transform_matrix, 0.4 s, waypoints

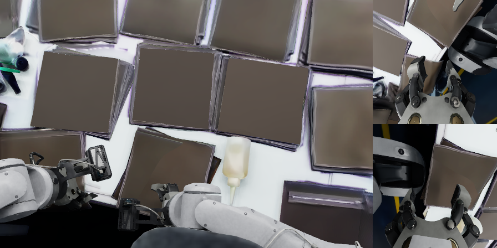R 229 87 65, -1 38 -92, 99 15 5, 94. L 249 250 139, 21 -36 -91, -87 -50 0, 48. Camera 190 16 1284, 20 4 -98, 19 -98 0
right matrix: -0.158 0.987 -0.012 0.229 0.912 0.151 0.382 0.087 0.379 0.049 -0.924 0.065; gripper: 0.094
left matrix: 0.450 -0.868 0.211 0.249 -0.788 -0.497 -0.364 0.250 0.421 -0.003 -0.907 0.139; gripper: 0.048

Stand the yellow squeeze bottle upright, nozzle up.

right matrix: -0.565 0.825 0.015 0.270 0.802 0.544 0.247 0.053 0.195 0.152 -0.969 0.102; gripper: 0.096
left matrix: 0.451 -0.867 0.211 0.249 -0.787 -0.498 -0.364 0.250 0.421 -0.002 -0.907 0.139
